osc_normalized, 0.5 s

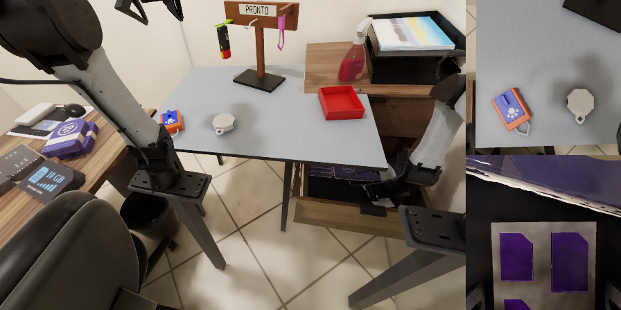R 321 -320 -345, 32 13 -94, 37 -93 0, 84. L 275 357 316, 45 0 -89, 2 -100 1, 98. Camera -241 4 438, 62 29 -73, 28 -95 -14

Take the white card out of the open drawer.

[0.000, -0.006, 0.001, -0.012, 0.000, 0.004, 0.47, 0.000, 0.000, 0.000, 0.000, 0.000, 0.000, -1.00]
